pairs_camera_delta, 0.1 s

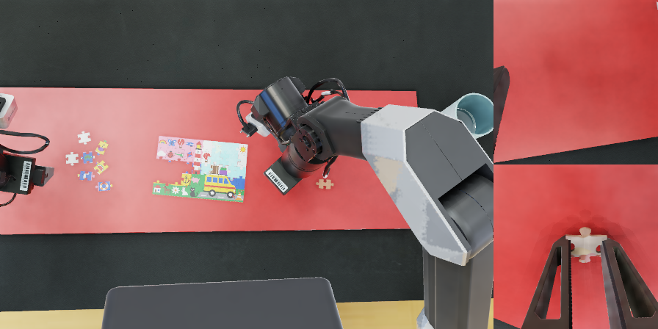R 74 10 850, -8 20 98, 74 -65 19, 19. L -345 2 757, -3 -8 100, 98 17 4, 95. Camera 852, 8 -19 -98

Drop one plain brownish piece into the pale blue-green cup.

R: position x=+1 y=-3 z=-11 rotation rx=+0.3 ry=-0.4 rz=+0.1 grip=-2 | L: position x=+0 y=+0 z=+0 rotation rx=+0.0 ry=+0.1 rz=-0.1
